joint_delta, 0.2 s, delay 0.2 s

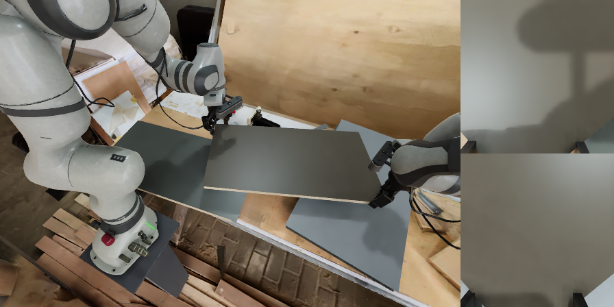R joints 24 -4 -8 -154 7 151 -60, 403 -290 113, 3 8 -100, 94 -35 0, 75. L joints 20 6 -28 -140 -4 145 105, 471 334 107, -4 -9 -99, -93 36 1, 76. Camera -123 -5 744, 59 28 -76, 43 -90 0

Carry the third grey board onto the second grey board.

R464586460628546439283461 L438461449455452536327460
